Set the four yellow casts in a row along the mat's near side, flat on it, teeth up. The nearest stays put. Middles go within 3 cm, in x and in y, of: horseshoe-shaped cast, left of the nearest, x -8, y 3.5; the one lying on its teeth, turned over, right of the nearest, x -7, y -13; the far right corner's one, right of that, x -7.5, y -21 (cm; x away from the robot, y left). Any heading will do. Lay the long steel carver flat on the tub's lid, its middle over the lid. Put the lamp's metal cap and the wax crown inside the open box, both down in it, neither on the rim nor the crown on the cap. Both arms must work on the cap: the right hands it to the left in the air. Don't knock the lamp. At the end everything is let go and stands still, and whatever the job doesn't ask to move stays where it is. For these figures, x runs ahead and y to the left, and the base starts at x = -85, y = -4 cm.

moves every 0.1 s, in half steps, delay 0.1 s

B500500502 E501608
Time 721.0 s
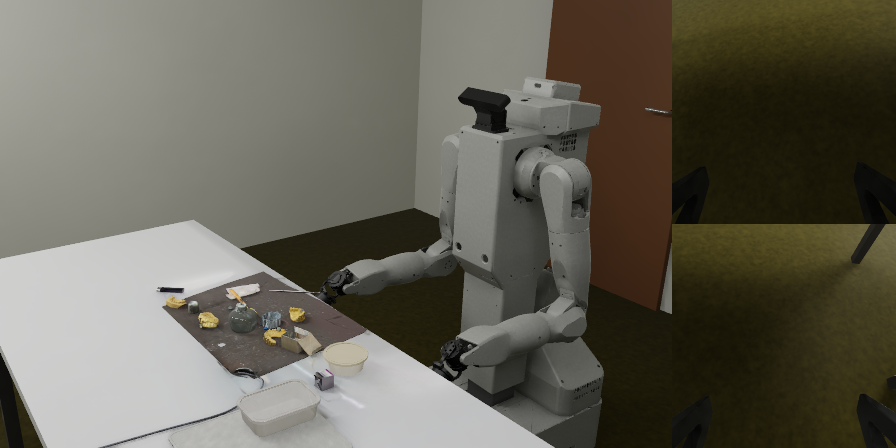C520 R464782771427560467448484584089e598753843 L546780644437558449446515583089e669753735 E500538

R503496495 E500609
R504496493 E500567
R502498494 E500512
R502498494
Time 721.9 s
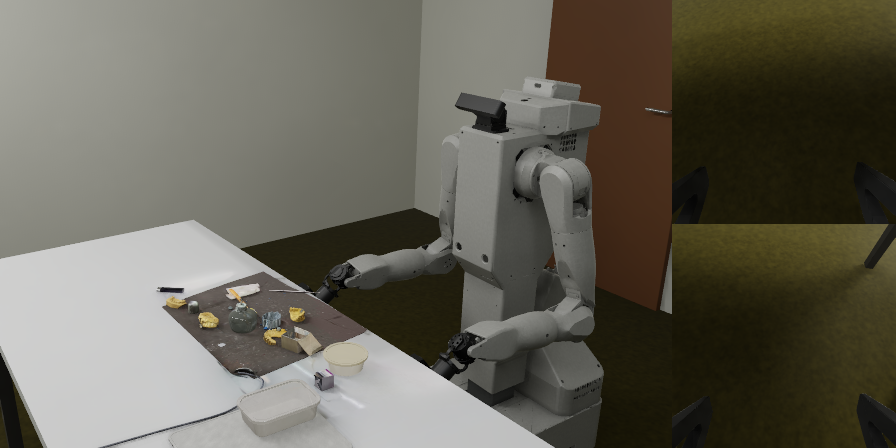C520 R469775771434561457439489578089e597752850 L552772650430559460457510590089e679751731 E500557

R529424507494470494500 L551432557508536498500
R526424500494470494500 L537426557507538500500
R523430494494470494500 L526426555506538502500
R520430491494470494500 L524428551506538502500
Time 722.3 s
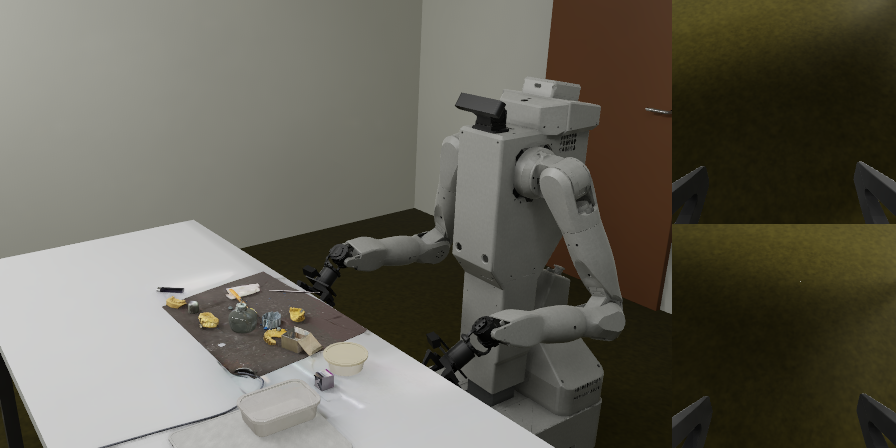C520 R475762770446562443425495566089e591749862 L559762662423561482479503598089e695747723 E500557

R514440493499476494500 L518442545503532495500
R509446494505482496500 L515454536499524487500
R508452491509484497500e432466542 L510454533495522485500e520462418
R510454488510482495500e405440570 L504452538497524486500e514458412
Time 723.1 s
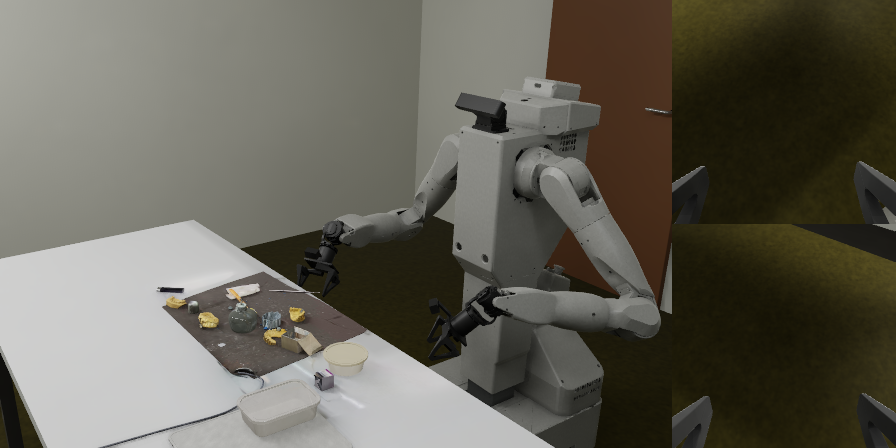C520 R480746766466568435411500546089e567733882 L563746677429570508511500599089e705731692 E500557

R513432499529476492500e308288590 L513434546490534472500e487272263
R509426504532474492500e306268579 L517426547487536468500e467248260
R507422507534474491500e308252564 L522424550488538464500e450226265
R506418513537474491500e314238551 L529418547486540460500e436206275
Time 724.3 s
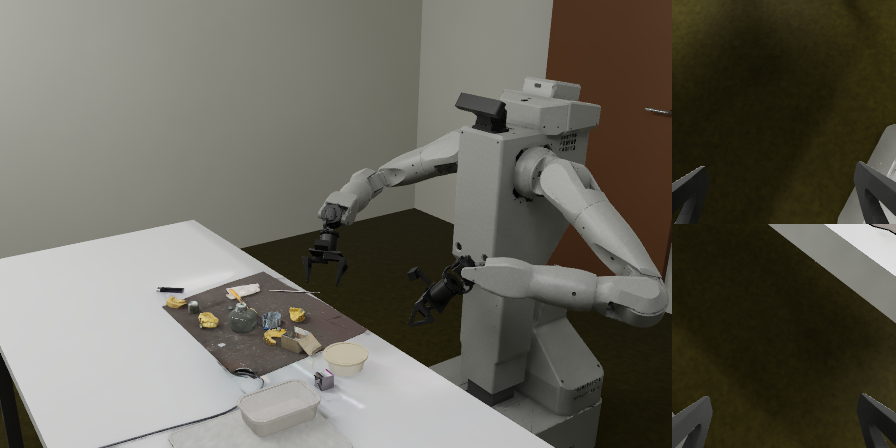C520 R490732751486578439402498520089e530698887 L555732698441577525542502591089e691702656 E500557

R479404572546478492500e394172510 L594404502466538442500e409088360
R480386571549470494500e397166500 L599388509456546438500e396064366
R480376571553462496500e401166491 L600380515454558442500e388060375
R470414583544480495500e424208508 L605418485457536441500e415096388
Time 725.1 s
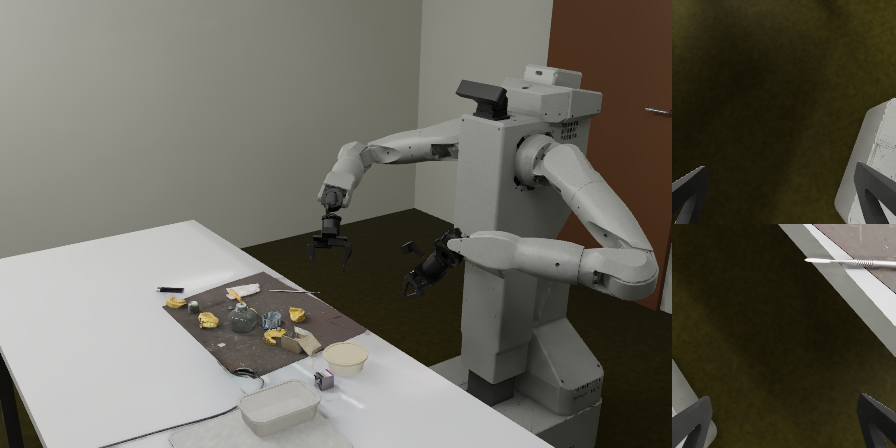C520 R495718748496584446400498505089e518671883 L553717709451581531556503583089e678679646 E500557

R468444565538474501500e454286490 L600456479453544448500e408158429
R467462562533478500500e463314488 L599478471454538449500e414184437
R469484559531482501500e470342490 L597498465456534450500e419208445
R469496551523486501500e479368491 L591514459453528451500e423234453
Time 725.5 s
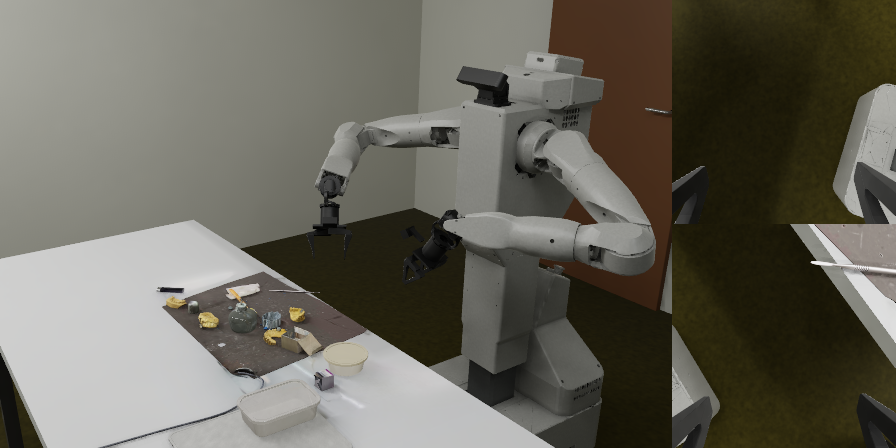C520 R495710750500589453400499498089e515653882 L555708712457585531563503578089e673661643 E500557

R477478532524478504500e476378478 L583502478457540456500e407246459
R483478520517482504500e482404476 L577514473458536458500e411272464
R484474502507488504500e490430479 L569526471460532462500e416298472
R495474490 L561536465462526466500e421324478
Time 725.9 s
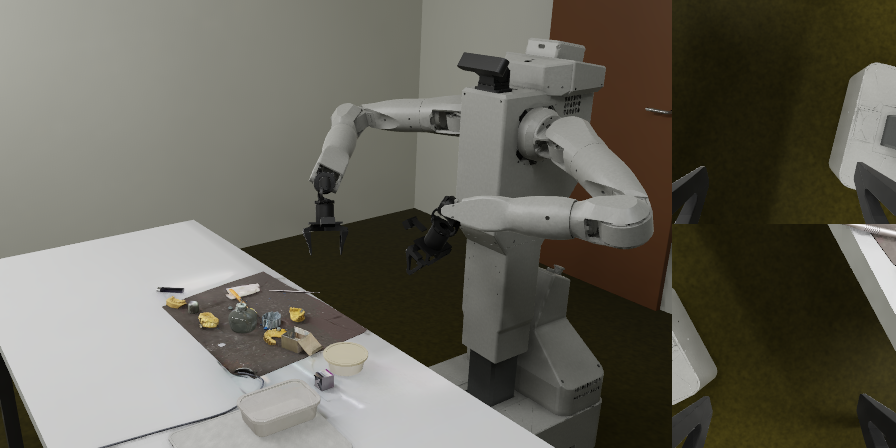C520 R492709756503593464401499488089e512637880 L559702715466589530569502573089e668643640 E500557

R503484495 L553544463463520469500e429350485
R516468494508488498500 L535518482469530475500e413362491
R514468493507488500500 L520512484473526480500e424388496
R504464483 L506504487480518487500e437414502
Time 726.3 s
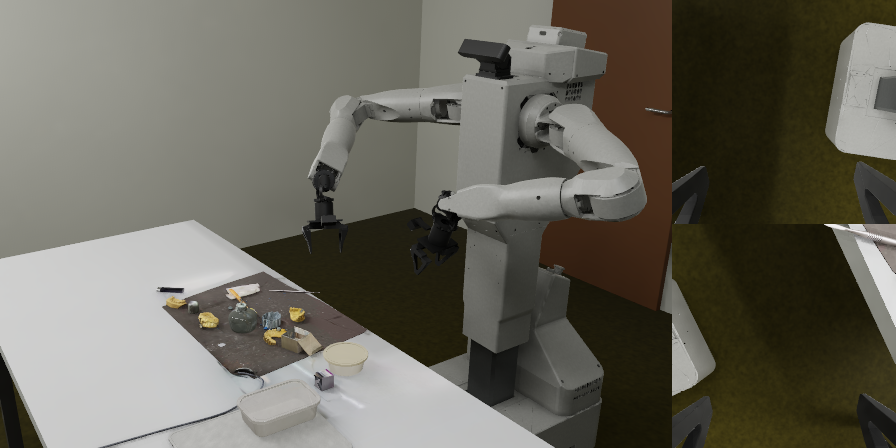C520 R493707756505594468402500482089e511628877 L566705714482596521578501562089e660626639 E500557

R495472490 L493492493487506494500
R500486500e509474494 L489482498492498497500
R512472493506488499500 L494468520496514495500e463450509
R516476494507488497500 L498470522494514494500e461448513
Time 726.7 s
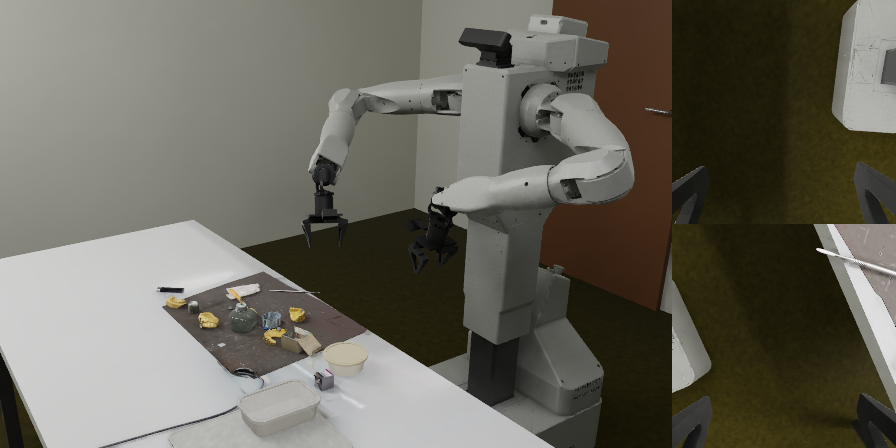C520 R493703754505594467402498481089e511623874 L565704714485597517581502558089e653617639 E500557

R505470484 L492474519497506498500e465450513
R494470484e511464486 L492484502496498500500e480456513
R498484496e515472491 L502492497492494495500e486458515
R516472494506490499500 L495468526497512493500e458446518
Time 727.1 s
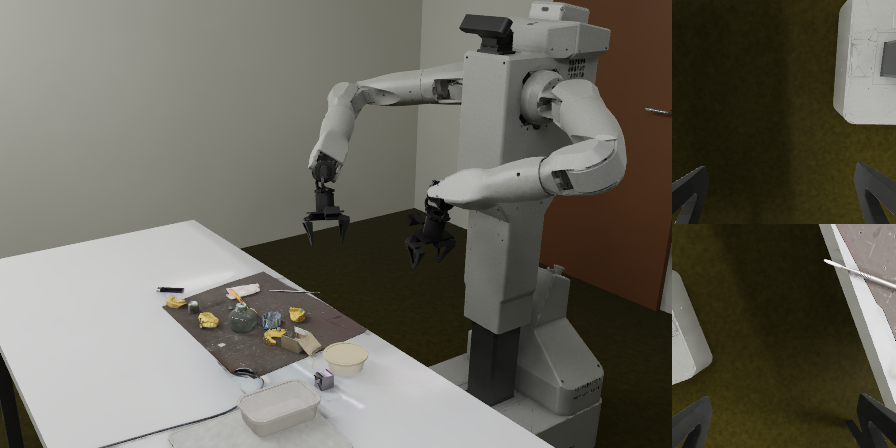C520 R493699751505594468403497477089e510616871 L564701716486598515584503555089e648612640 E500557

R519474493507490497500 L490464530497514493500e455446518
R499466480499494502500 L485474516494506498500e464452519
R491468477495498504500e514468483 L489488498493498500500e484460518
R492486495e519474489 L505498496491494496500e491462518
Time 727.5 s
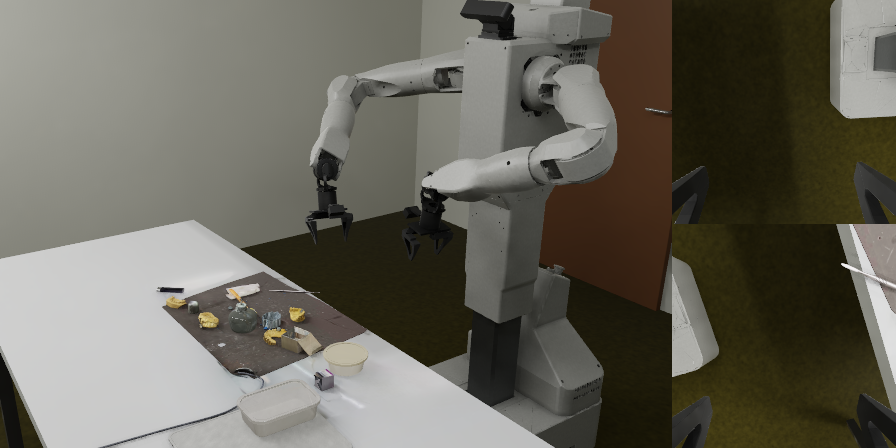C520 R495696750507595470404498472089e510609867 L562696719489598514587503549089e642605643 E500557

R513476494506490499500 L497474527495512492500e460452524
R516476494506490499500 L492470531494512494500e458452525
R500468478498494503500 L484478518493506500500e467456526
R489472476495498504500e519470481 L492492502493498500500e485462523
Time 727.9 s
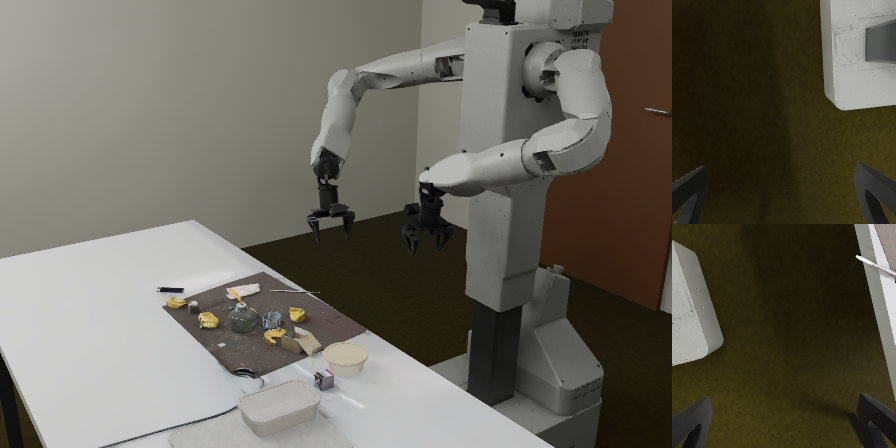C520 R498696752510596475405502468089e511605865 L562693724493599513590500544089e638601645 E500557

R491488492e524478485 L507502497491494496500e492466523
R512478489503492499500 L494482524494506494500e464456529
R516482489503492499500e516462475 L488478526494508494500e460456532
R503478481e519466474 L485482519489502498500e470458531
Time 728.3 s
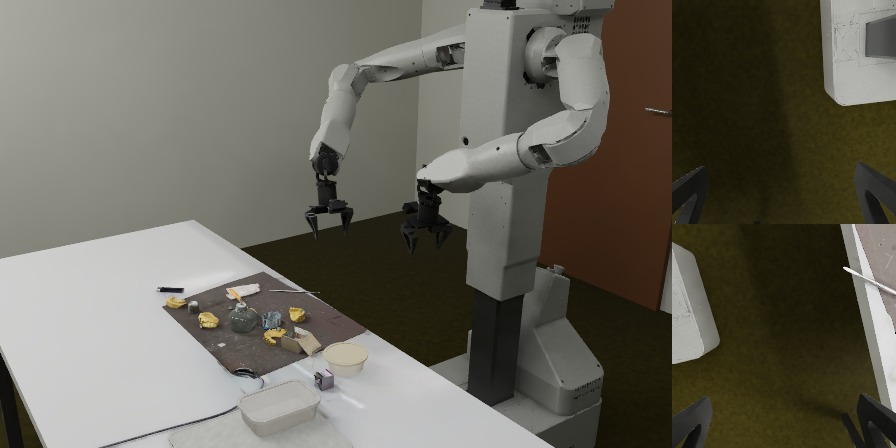C520 R499693751511597477406502465089e512599862 L562692726497599511591498541089e635596648 E500557

R500458467500492504500e513458465 L478470524494508498500e461454534
R500470481502494504500e515460469 L490480520493506496500e468456534
R498478484e521464475 L494486517489502498500e477462532
R498492492e521480485 L497496508491498499500e491474525
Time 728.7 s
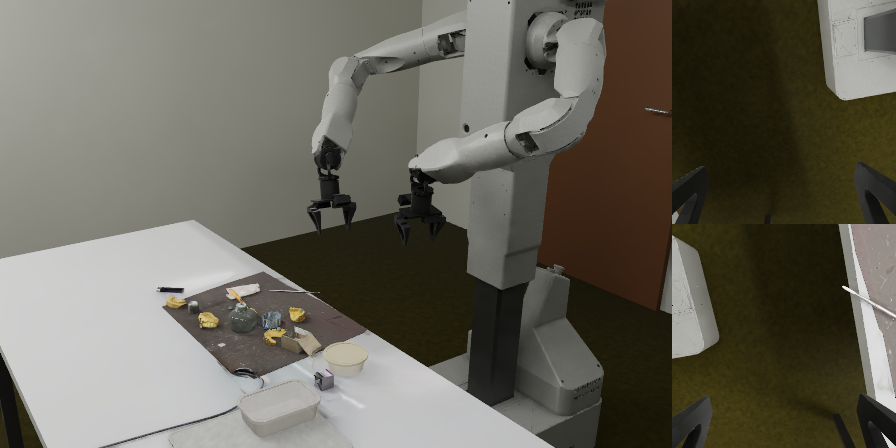C520 R499687746510597476408500462089e512593858 L558687729497600508593500537089e629590652 E500557

Re518490490 L504500500494496498500e499482516
L504500500494496498500
R499496497
R499494494e498506499 L501498503e502504497
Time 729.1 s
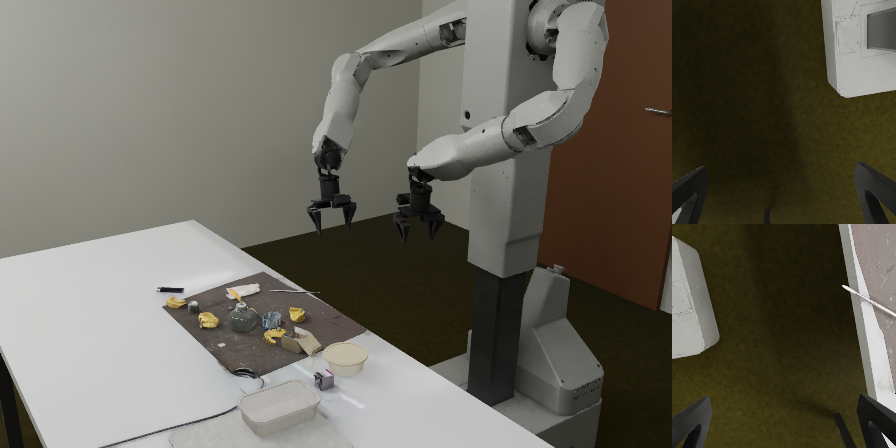C520 R499688747510597477407501462089e515590856 L559687728499600506592499539089e628587655 E500557

R493502496e498516503 Le503512492
R495504497e497522505 L501506498e504516491
R498506499e495524508 L502506501e505518489
R503508502e493524510 L500504500e503518488
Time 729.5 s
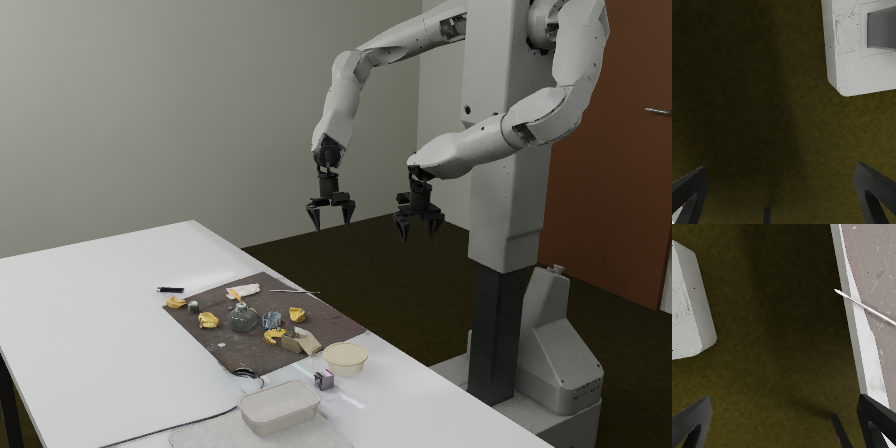C520 R498686746509597476408499462089e515588855 L559687729499600505592499539089e628585656 E500557

R503506502e493524510 Le503516485
Re492522512 Le503516485
Re491520511 Le503516485
R497496498e491520511 Le503516485
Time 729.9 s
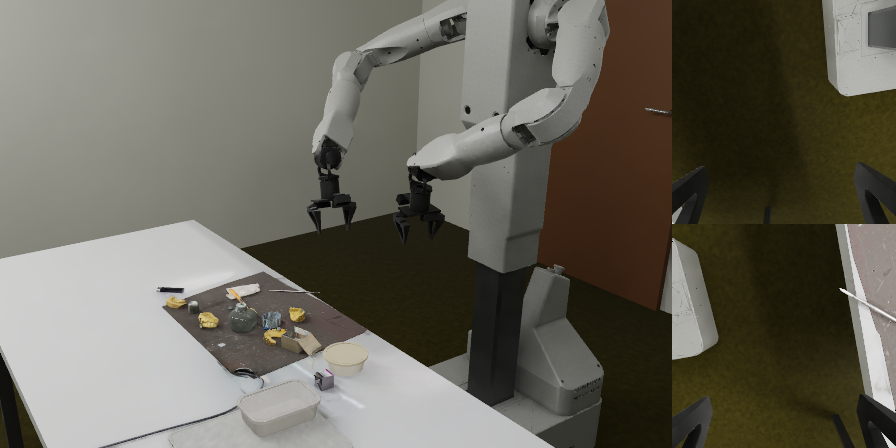C520 R499687746510597476408500462089e515589855 L559688729498600504592500539089e628586656 E500557

R498496499e491520511 Le504514483
Re491520511 Le504514483
R500496500e491520511 Le504514483
Re492520512 Le504514483
Re492520512 Le504514483
Re491520511 Le504514483
Re491520511 Le504514483
Re491520511 Le504514483
Re492520512 Le504514483
Re492520512 Le504514483
Re491520511 Le504514483
R498496499e491520511 Le504514483
B505499500
B510499500
B515498500
B518498500
B519497500
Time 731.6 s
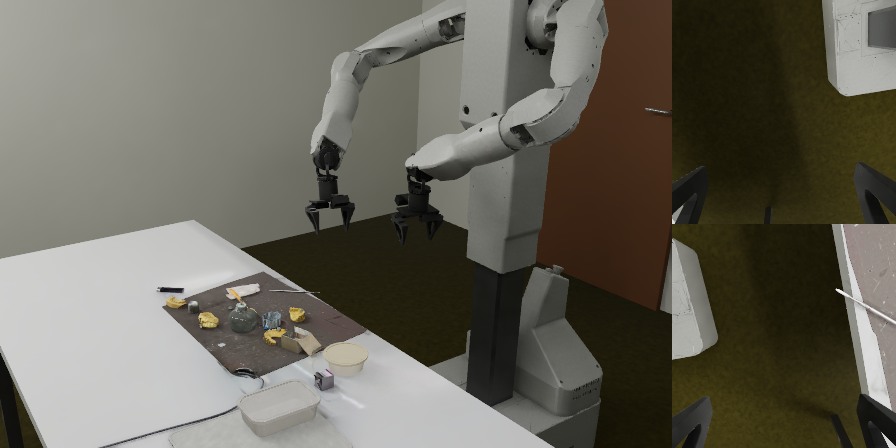C520 R497688745509597476408500462089e514589854 L557688728499600504592500539089e626586655 E500557

B519497501
B520497501
B520497501
B520497501
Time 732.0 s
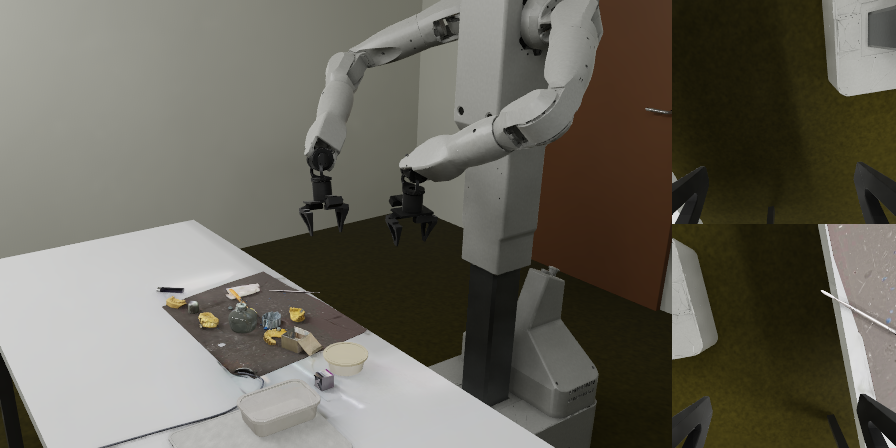C520 R493688743509597476408500462089e509589852 L553688725499600504592500539089e622586653 E500557

B520497500
B519497501
B519497501
B519497501
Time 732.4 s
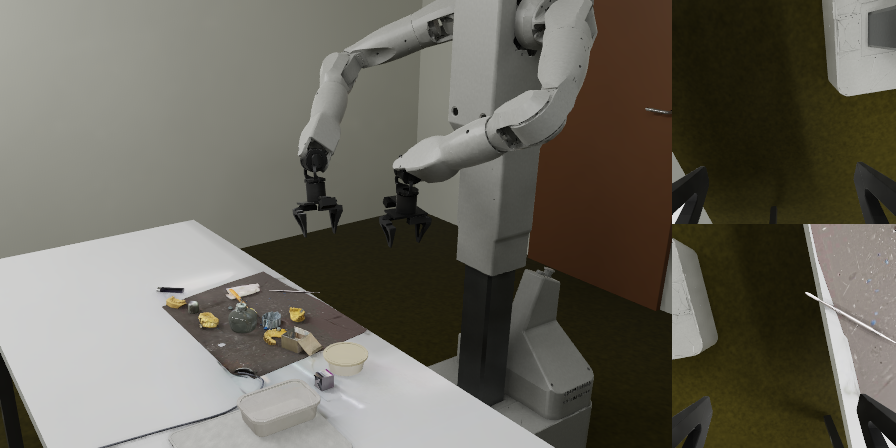C520 R488688740509597476408500462089e505589849 L548688723498600504592500540089e617586651 E500557

B519496500
B520496500
B520496501
B520497501
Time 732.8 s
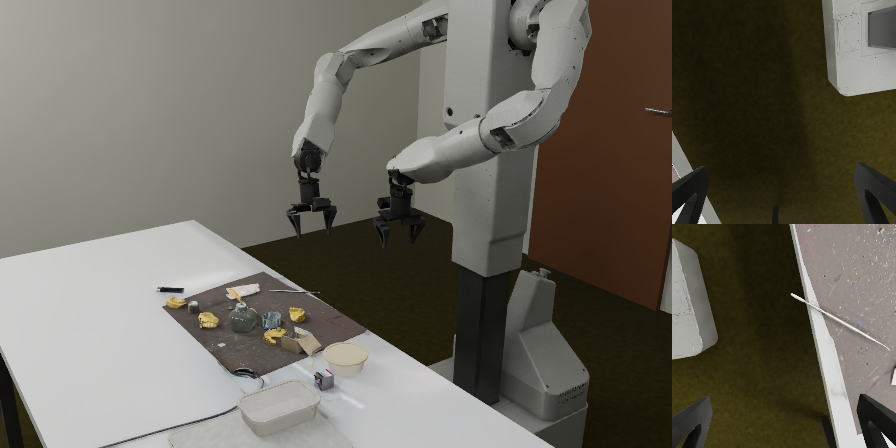C520 R484688738510597476408500462089e500589847 L544688721498600504592500540089e613586648 E500557

B520497501
B519497501
B519497501
B519497501
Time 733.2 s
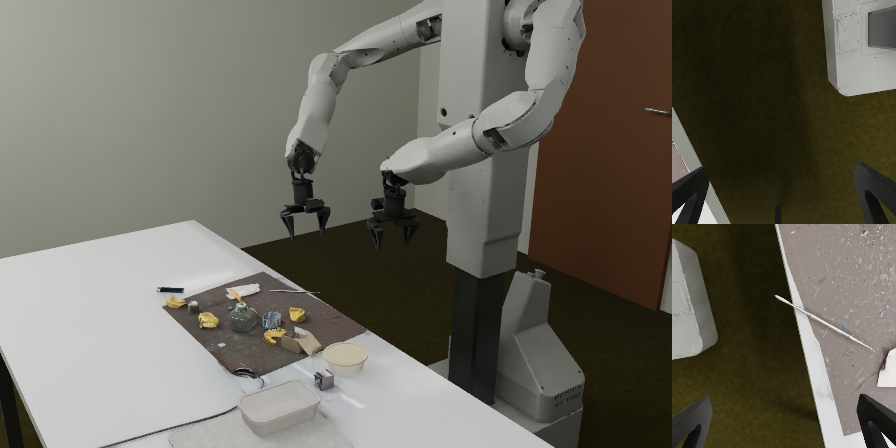C520 R479688736510597476408500461089e496589844 L539688718498600504592500540089e609586646 E500557

B520497500
B520497500
B520497501
B520497501
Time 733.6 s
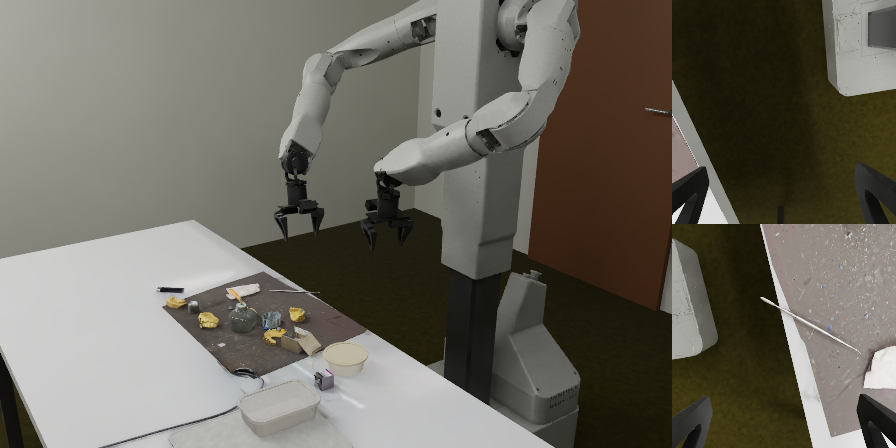C520 R474688733510597476408500461089e490589841 L534688715498600504592500540089e604586643 E500557

B519497501
B519497501
B519496501
B519496500
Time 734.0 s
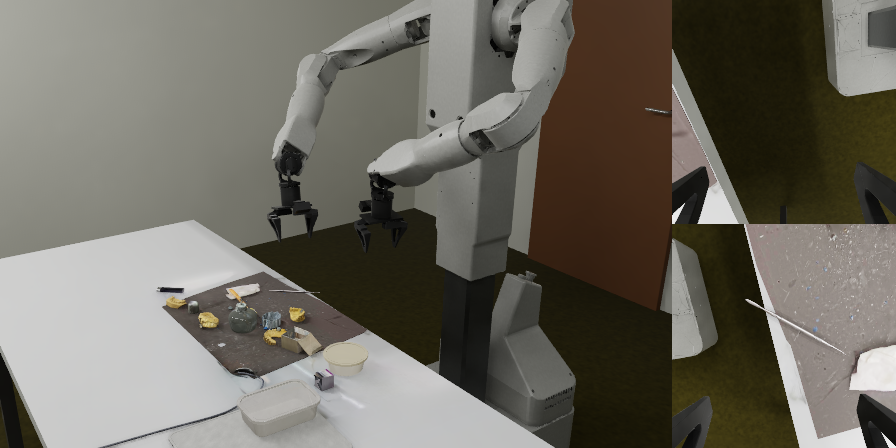C520 R470688730510597476408500461089e486589839 L530688713498600504592500540089e599586641 E500557

B520496500
B520497501
B520497501
B520497501
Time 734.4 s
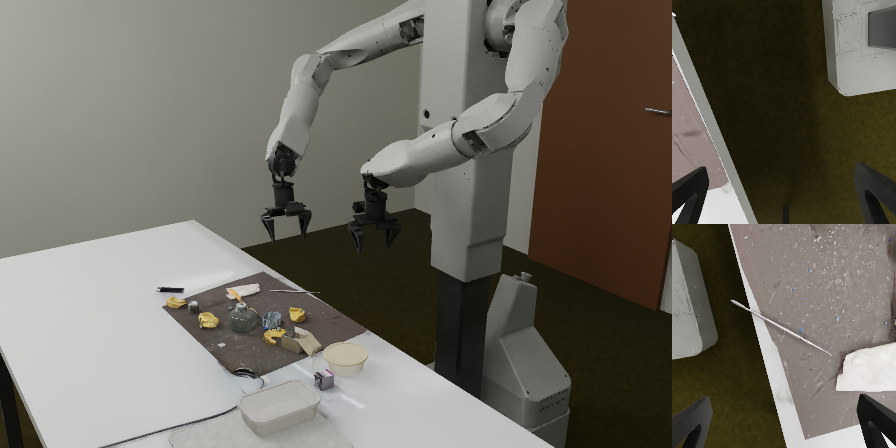C520 R465688728510597476408500461089e481589837 L525688711498600504592500540089e595586639 E500557

B520497501
B519497501
B519497501
B519497500
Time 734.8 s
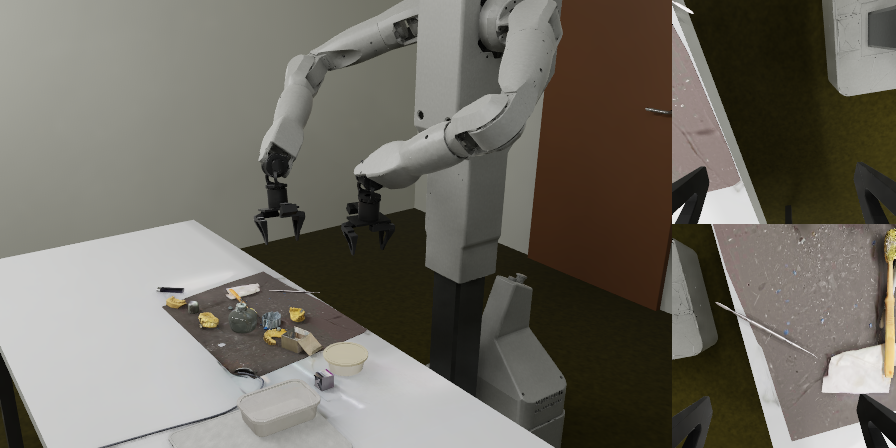C520 R461688725510597476408500461089e477589834 L521688708498600504592500540089e591586637 E500557

B519497500
B520497501
B520496501
B520496501
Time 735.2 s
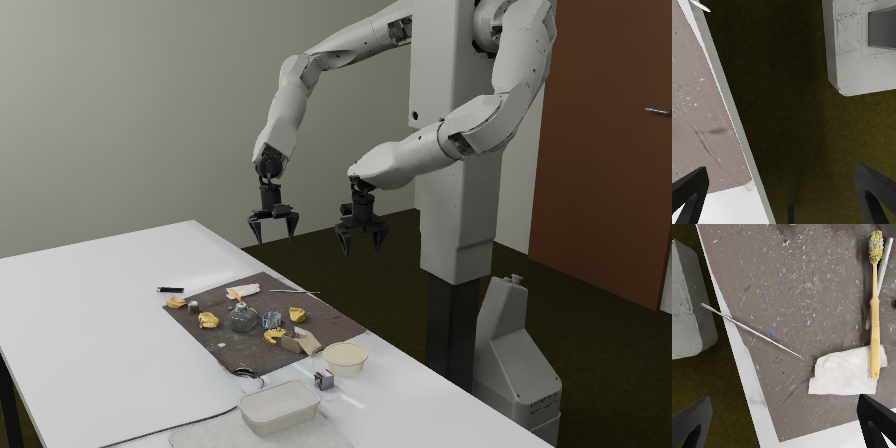C520 R456688723510597476408500461089e472589832 L517688706498600504591500540089e586586634 E500557

B520496501
B520497501
B519497500
B519497500
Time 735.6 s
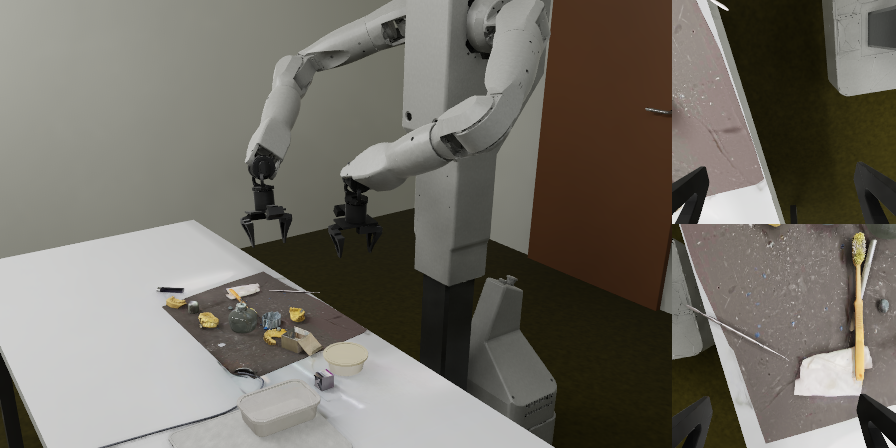C520 R452688720510597476408500461089e467589829 L512688703498600504591500541089e582586632 E500557

B519497501
B519497501
B520497501
B520497501
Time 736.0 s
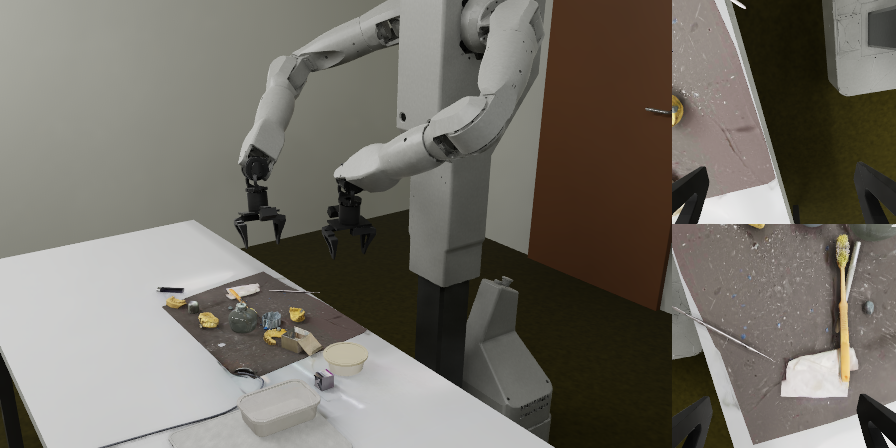C520 R448688718510597476408500461089e463589827 L508688701498600504591500541089e578586630 E500557

B520497501
B520497500
B519497500
B519496501
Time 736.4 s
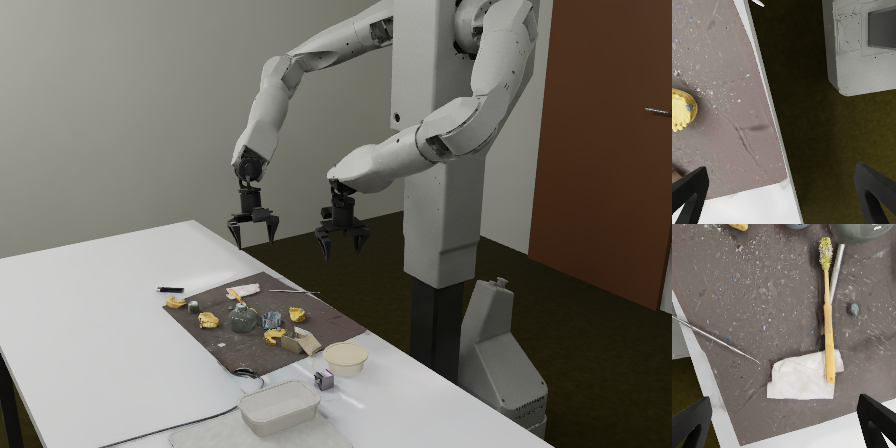C520 R444688716510597476408500460089e459589825 L504688699498600504591500541089e574586628 E500557

B519496501
B519496501
B520497501
B520497501
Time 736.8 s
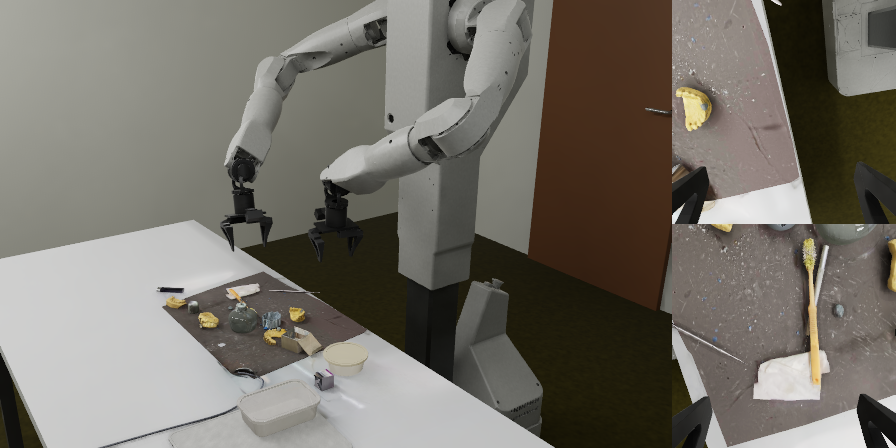C520 R439688713510597476408500460089e454589822 L499688697498600504591500541089e570586625 E500557

B520497501
B520497501
B519497501
B519497501
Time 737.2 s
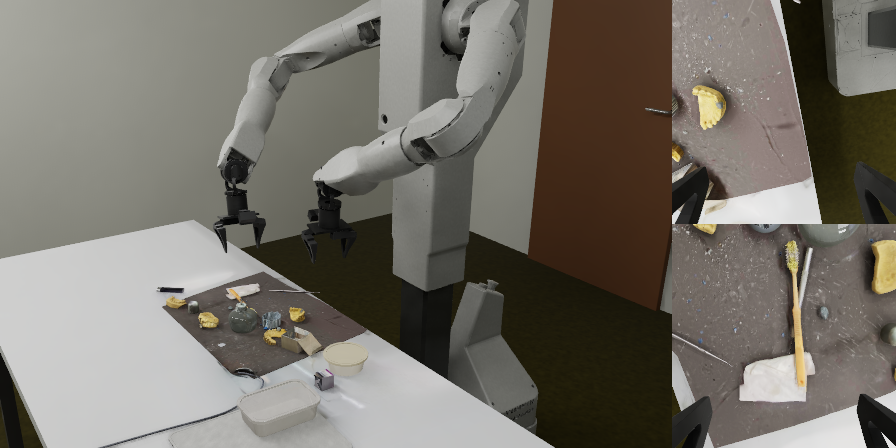C520 R435688711510597476408500460089e450589820 L495688694498600504591500541089e565586623 E500557

B519497500
B519497500
B520497501
B520497501
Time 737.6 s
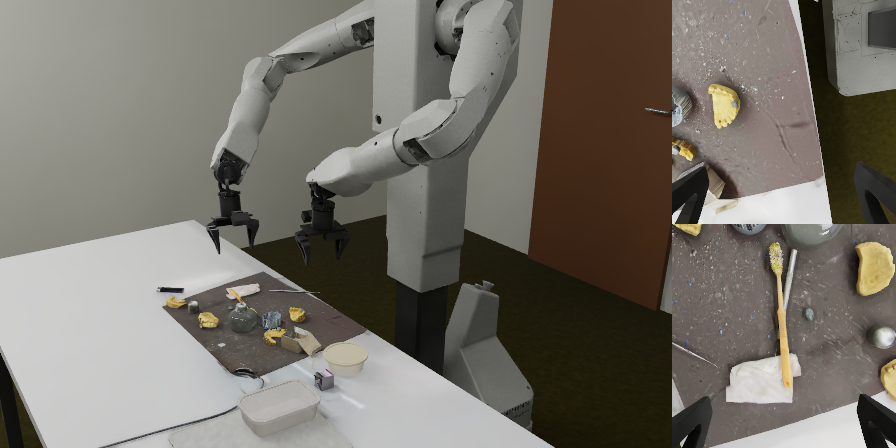C520 R430688708510597476408500460089e445589817 L491688692498600504591500541089e561586621 E500557

B520496501
B520496501
B519496500
B519497500
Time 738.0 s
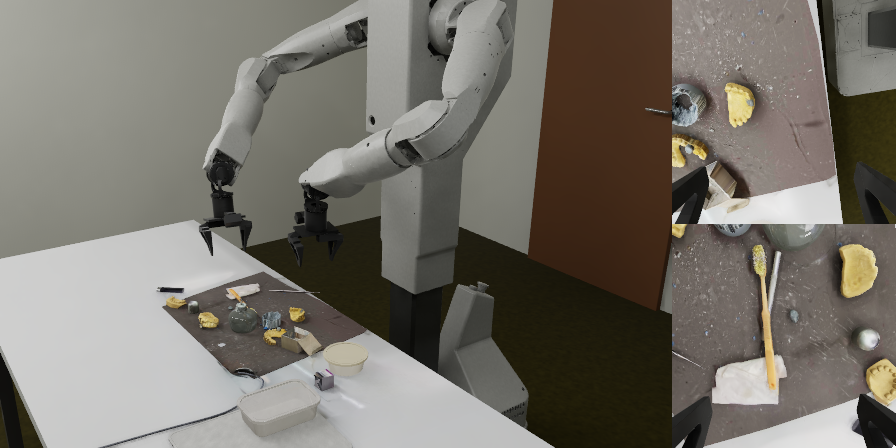C520 R426688706510597477408500460089e440589815 L486688689498600504591500541089e557586618 E500557

B519497501
B515498501
B510498501
B505498500
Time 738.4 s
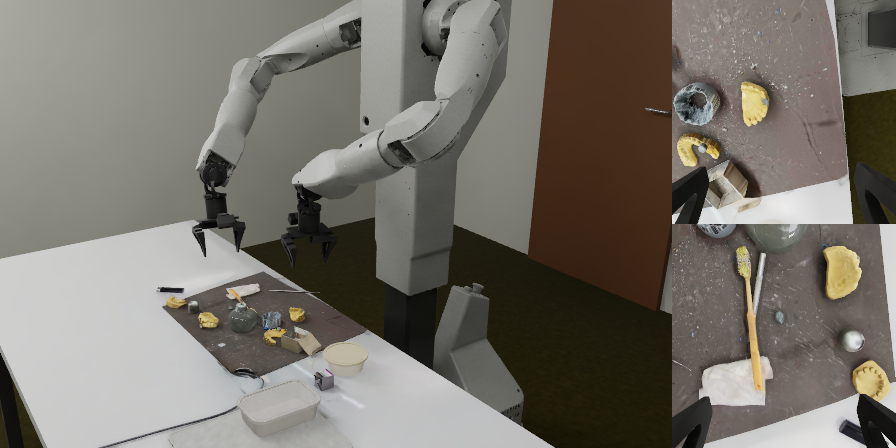C520 R422688703510597477408500460089e437589812 L482688687498600504591500541089e553586616 E500557

hold
hold
hold
R503512495501500498460 L492510526502486501460
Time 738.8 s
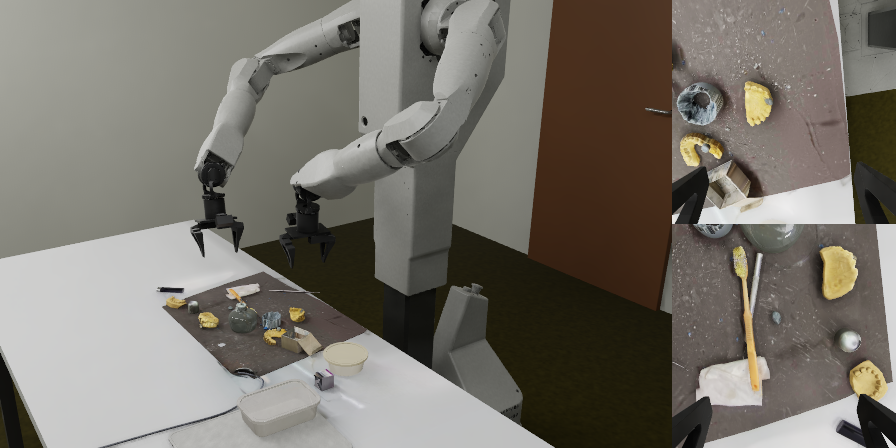C520 R421688703510597477408500460089e436589811 L481688687498600504591500541089e552586616 E500557

R510526490503500499460 L483522554507472504460
R512518489503500499460 L497514551503480499460
R519502494501498498477 L509498533501496496471
R517508490502498501493e525496478 L499498530498484499487
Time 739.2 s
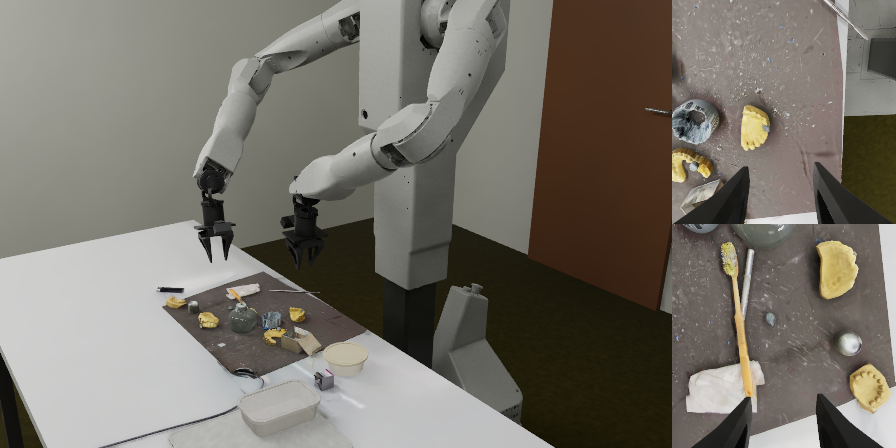C520 R421692702510597478408500460036e438588807 L480692694496600507586500552034e549588622 E500557

R512530486503500502500e527516470 L485514536499466502500
R518544484506502502500 L486518553502460501500
R536550486507500497500 L497520573504464501500
R528546483504500501500 L495524564503464502500
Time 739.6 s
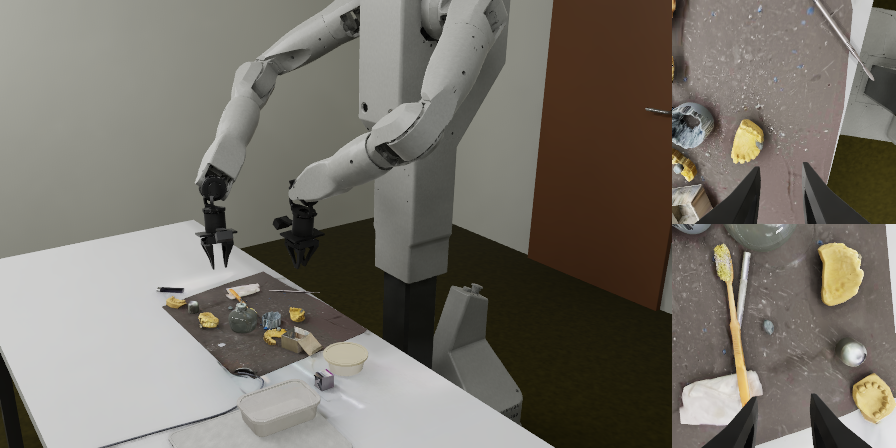C520 R422698699508598480408499460032e441590802 L476695700492600505571502570025e547590628 E500557

R518540481503502502500 L493528556503462502500
R510536485505502503500 L499534555506460499500
R511534488 L506538555506462499500
R510530490 L506540562506462502500
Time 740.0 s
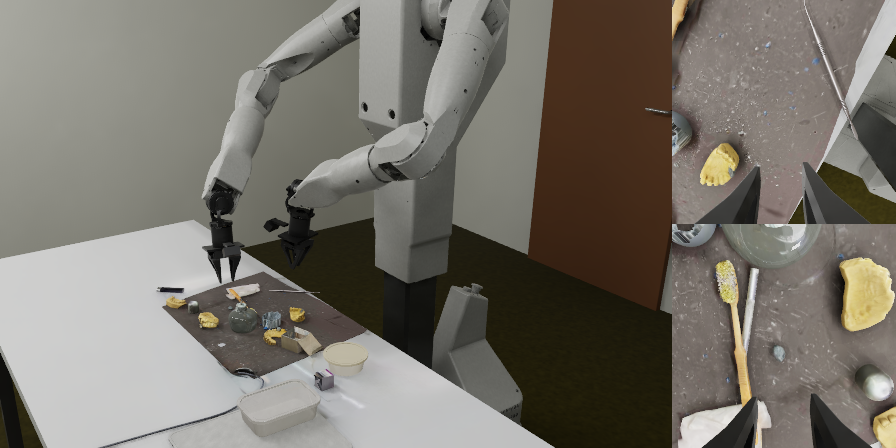C520 R426706696507598482408499461032e445595795 L471699708487599503549504587025e550602638 E500557

R512530493504500501500 L505540564506462502500
R511526495e521520483 L502540562507464500500
R506520495e521518487 L502538554507468500500e505532557
R510516500 L502528540504478501500e496516538
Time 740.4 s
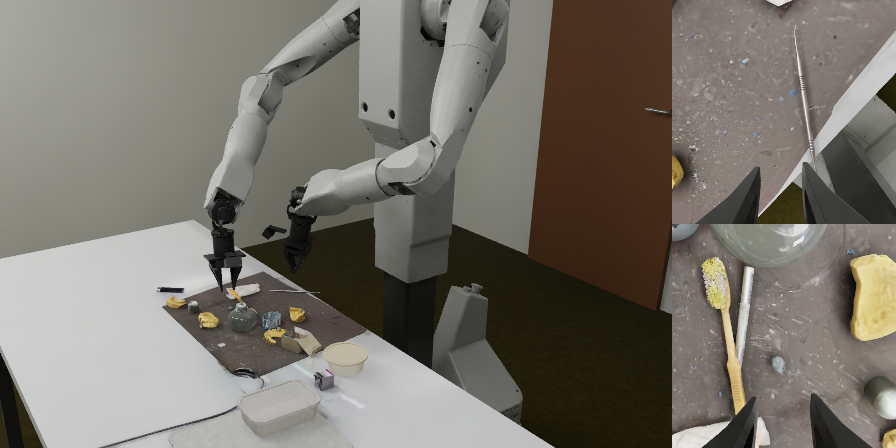C520 R426711694506599484408499461032e447598791 L471707718484599502525502597025e555614650 E500557

R509514504 L496522524502486501500
R503508502 L490518510501486503500
R501506503 L496518509502488501500
R503504499 L501516513500492500500
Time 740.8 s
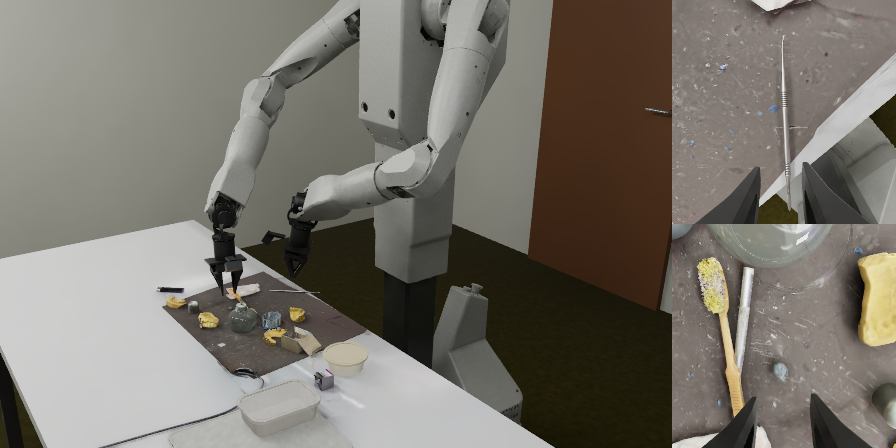C520 R427714695506599484408500462032e449600790 L469712722482598502514501599025e555617656 E500557

R506504499 L505512513501494498500
R504504501 L505510511
R503504499 L503510507
R503504499 L500512500
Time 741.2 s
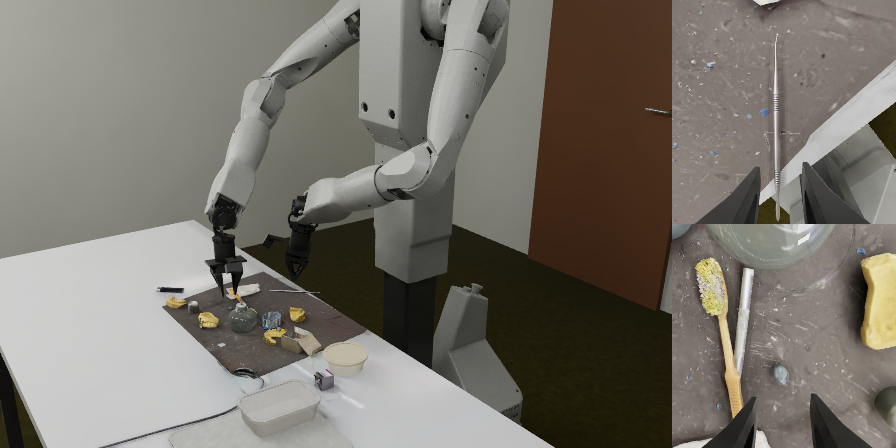C520 R427715695506599484408500461032e450601789 L469716724483598502510500600025e555618659 E500557

R502504501 L498510499
R504502501 L501506503
hold
L501496503
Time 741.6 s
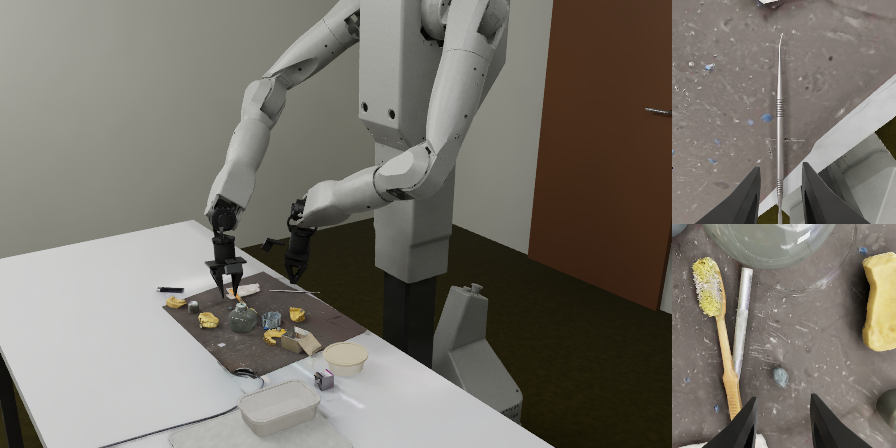C520 R427716695507598484408500461032e450601789 L469717724483598501510500600025e555619660 E500557

L502496501
L503496502
L502496501
L502496501
R500496500
R500496500 L502496501
R500496500 L502496501
L502496501
L500496500
L499496502
R500496500 L499496502
R500496500 L500496500
R500496500 L500496500
R500496500 L500496500
R500496500 L500496500
R500496500 L500496500
R500496500 L500496500
R500496500 L500496500
R500496500 L500496500
R500496500 L501496498
R500496500 L499496497
R500496500 L500496500
R500502500 L500498500
R502508501 L499504497
R503508502 L499504494
R503508502 L498506492
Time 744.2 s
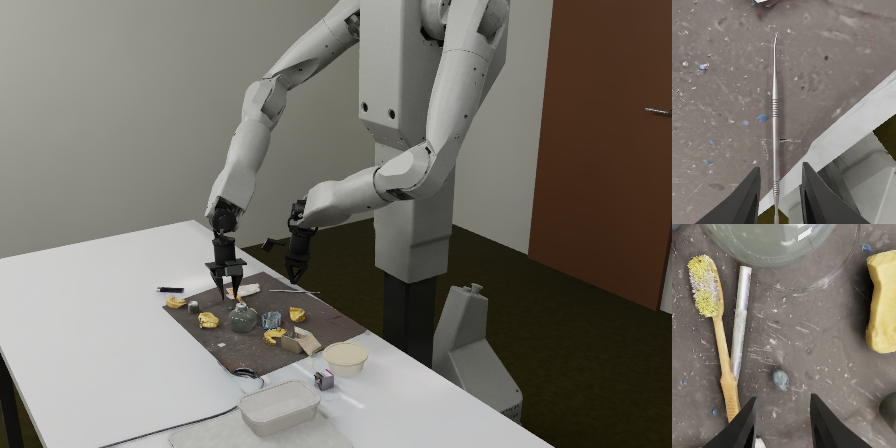C520 R427717695506599484408500461032e451602788 L469718724483598502510500600025e555619660 E500557

R502510501 L497508493
R500506500 L497506493
R500506500 L497506498
R500510500 L497506498
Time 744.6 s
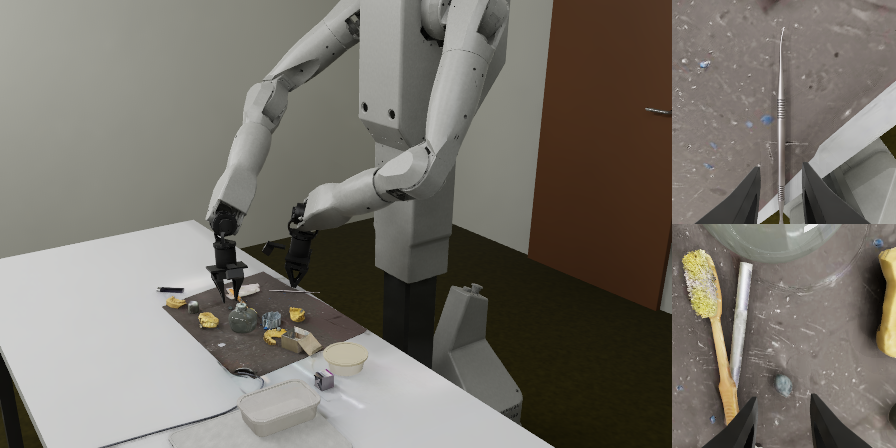C520 R427719695506599484408500461032e452602787 L469720723483598502510500600025e554619661 E500557

R500508500 L497506498
R503508499 L497506498
R503510499 L497508498e505502511
R500508500 L498506499e507504512
